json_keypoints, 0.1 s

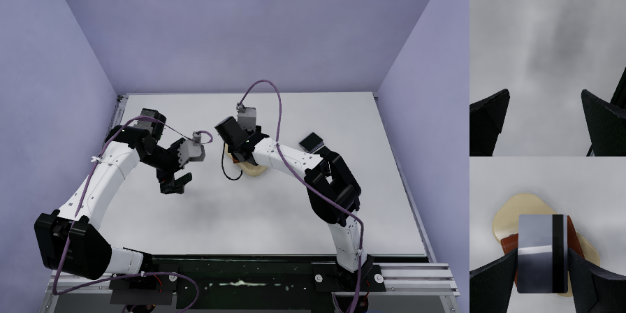R 429 -1 93, 78 -9 -62, -11 -99 1, 56. L 256 196 167, 11 -51 -85, -98 -22 1, 85. Camera -124 9 885, 53 3 -84, 1 -100 -2
{"right": {"points": [335.8, 9.7, 167.5, 433.5, 36.6, 92.9, 425.3, -38.5, 93.3]}, "left": {"points": [243.0, 257.4, 269.6, 204.5, 184.0, 168.1, 307.0, 207.3, 166.8]}}

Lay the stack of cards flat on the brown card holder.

{"right": {"points": [335.7, 9.2, 170.3, 434.3, 46.6, 95.6, 424.4, -48.4, 96.1]}, "left": {"points": [243.1, 257.5, 269.6, 203.9, 183.8, 168.2, 307.5, 207.4, 166.8]}}
